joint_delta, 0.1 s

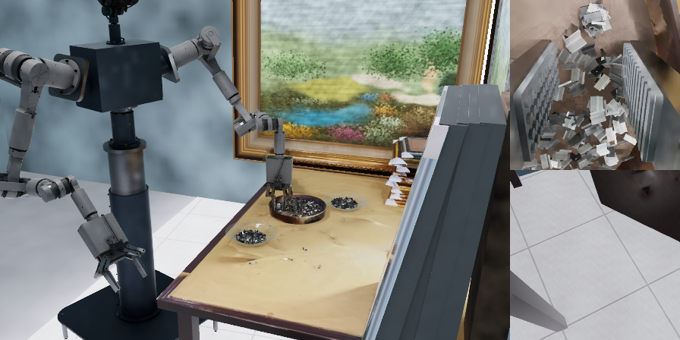R joints -98 94 115 -111 26 59 -7, 597 -435 90, 73 1 -68, -1 -100 -3, 80. L joints 49 90 -65 -74 -32 98 18, 501 320 26, 1 0 -100, -88 -48 -1, 31. Torso joints 154. Base. Camera 1623 -1142 847, -61 72 -34, 76 65 0

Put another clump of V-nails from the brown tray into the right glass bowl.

L504497499494500501501469 B500500500
